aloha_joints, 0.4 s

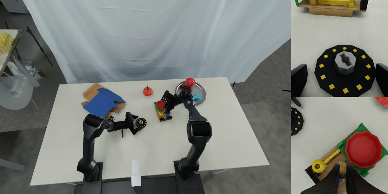R joints -27 105 -73 30 53 -75, 393 -191 129, 22 38 -90, 86 -51 0, 8. L joints -27 124 -42 54 -53 -14, 321 -3 12, 32 -82 -47, -93 -37 1, 90. Camera -149 -11 1054, 56 -4 -83, -3 -100 3
[-0.464, 2.158, -0.731, 0.944, -0.932, -0.244, 0.90, -0.468, 1.835, -1.279, 0.518, 0.925, -1.318, 0.08]

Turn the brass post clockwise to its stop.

[-0.464, 2.158, -0.731, 0.944, -0.932, -0.244, 0.90, -0.412, 1.762, -1.152, 0.440, 0.735, -0.946, 0.00]
